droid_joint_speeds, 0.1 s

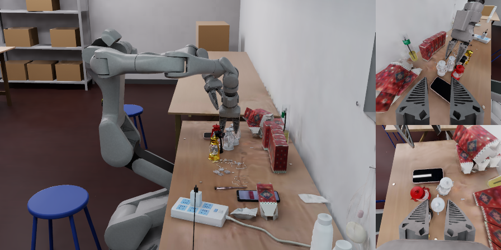R joints 10 -16 -104 -75 56 -45 45, 549 95 97, 1 38 -93, 100 -4 0, 58. L joints 89 70 -15 -112 -37 46 -58, 516 275 171, 42 -58 -70, -81 -59 0, 75. Camera 520 -1768 804, -9 93 -34, 100 10 0

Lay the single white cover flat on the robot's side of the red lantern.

[0.17, -0.12, 0.00, -0.16, 0.03, -0.05, 0.07, 0.50, 0.00, 0.00, 0.00, 0.00, 0.00, 0.00, 0.00, 0.38]
